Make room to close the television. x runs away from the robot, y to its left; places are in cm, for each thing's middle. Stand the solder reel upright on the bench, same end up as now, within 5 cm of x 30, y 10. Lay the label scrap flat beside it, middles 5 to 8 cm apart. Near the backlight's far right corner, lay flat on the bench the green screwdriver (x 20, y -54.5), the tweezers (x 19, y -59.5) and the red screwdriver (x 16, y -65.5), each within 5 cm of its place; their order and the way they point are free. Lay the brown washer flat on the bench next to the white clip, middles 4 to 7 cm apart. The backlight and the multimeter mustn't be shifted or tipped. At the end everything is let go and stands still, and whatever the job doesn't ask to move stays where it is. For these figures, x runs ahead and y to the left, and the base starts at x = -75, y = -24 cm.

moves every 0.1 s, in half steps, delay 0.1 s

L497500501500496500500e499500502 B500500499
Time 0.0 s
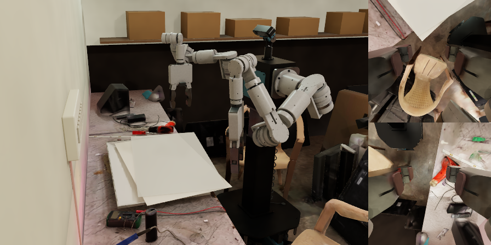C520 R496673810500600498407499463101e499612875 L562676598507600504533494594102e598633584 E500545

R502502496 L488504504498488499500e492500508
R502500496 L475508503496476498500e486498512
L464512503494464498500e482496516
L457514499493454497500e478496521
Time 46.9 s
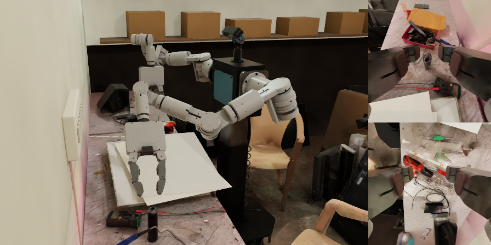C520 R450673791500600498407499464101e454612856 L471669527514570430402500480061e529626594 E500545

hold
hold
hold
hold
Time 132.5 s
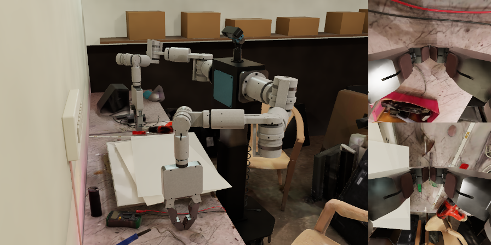C520 R429699760499600500470500595020e448599839 L501718540501600500597499525015e581608545 E500545

R497526501
R499524502501502498500
R498522499
R498520499
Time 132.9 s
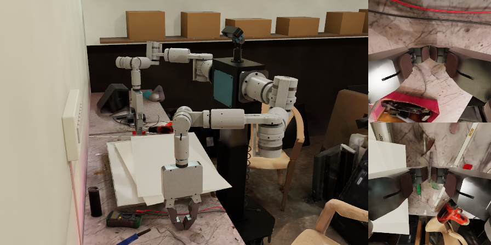C520 R429704761500600500471500596022e448601839 L501718540501600500597499525015e581608545 E500545

R499516502
R500514500
R500514500
R499514502
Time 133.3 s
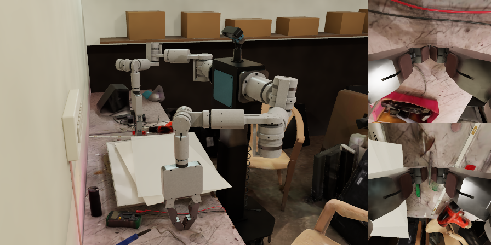C520 R428707761500600500471500596021e448602839 L501718540501600500597499525015e581608545 E500545

R499512502500502500500
R500510500
R500510500
R500508500
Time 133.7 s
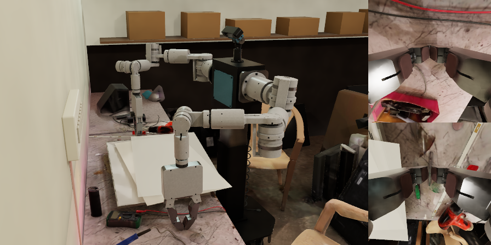C520 R428710760500600500472500596020e448603839 L501718540501600500597499525015e581608545 E500545

R500508500
R500506500
R500506500
R500506500
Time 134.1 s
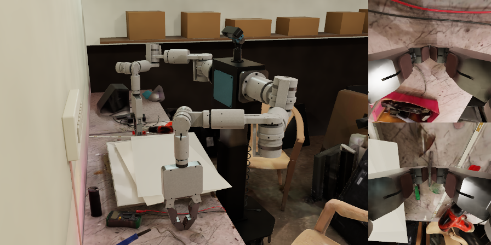C520 R428711760500600500472500596020e448604839 L501718540501600500597499525015e581608545 E500545

R499506502
R499504502
R500504500
R500504500
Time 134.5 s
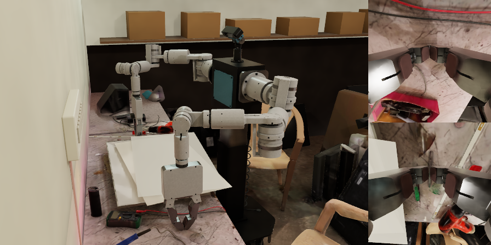C520 R428712760500600500472500596019e448605839 L501718540501600500597499525015e581608545 E500545

R500506500
R500506500
R500504500
R500504500
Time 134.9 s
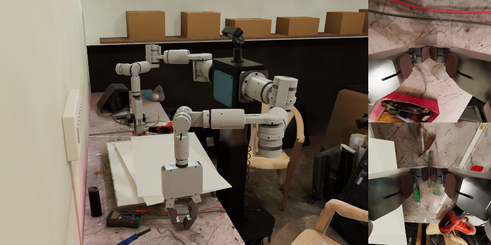C520 R428714760500600500472500596019e448605839 L501718540501600500597499525015e581608545 E500545

R502504501
R502504501
R500504500
hold
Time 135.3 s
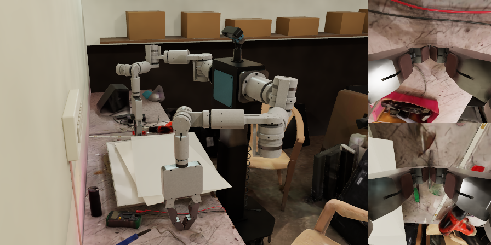C520 R428714760500600500472500596018e448605839 L501718540501600500597499525015e581608545 E500545

hold
hold
hold
hold
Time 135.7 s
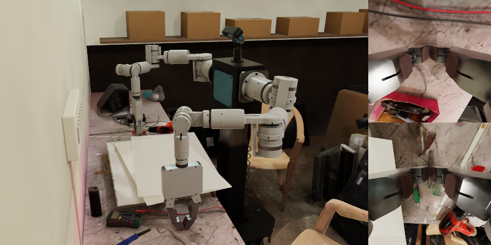C520 R428715760500600500472500596020e448606839 L501718540501600500597499525015e581608545 E500545

hold
hold
hold
hold
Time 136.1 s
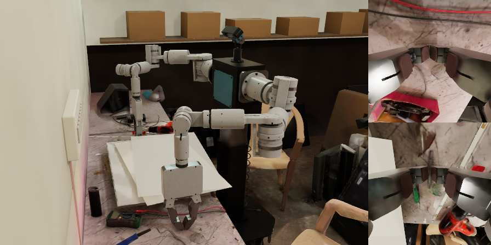C520 R428715760500600500472500596021e448606839 L501718540501600500597499525015e581608545 E500545

hold
hold
hold
hold
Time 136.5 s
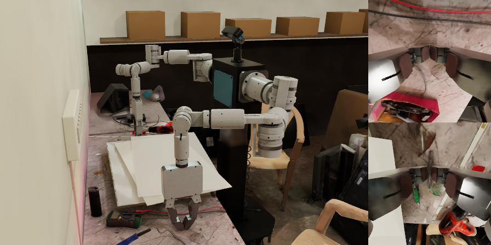C520 R428715760500600500472500596022e448606839 L501718540501600500597499525015e581608545 E500545

hold
hold
hold
hold
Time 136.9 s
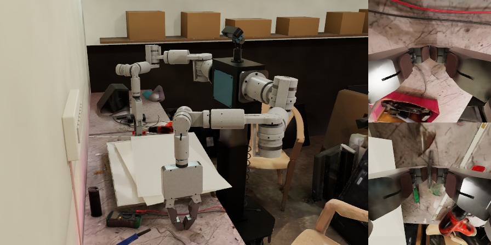C520 R428715760500600500472500596022e448606839 L501718540501600500597499525015e581608545 E500545

hold
hold
hold
hold
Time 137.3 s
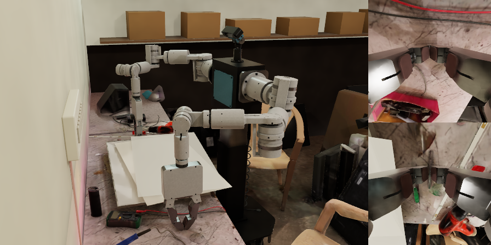C520 R428715760500600500472500596020e448606839 L501718540501600500597499525015e581608545 E500545

hold
hold
hold
hold
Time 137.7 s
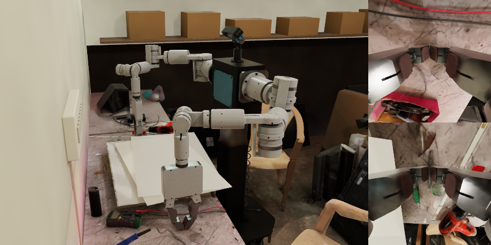C520 R428715760500600500472500596019e448606839 L501718540501600500597499525015e581608545 E500545

hold
hold
hold
hold
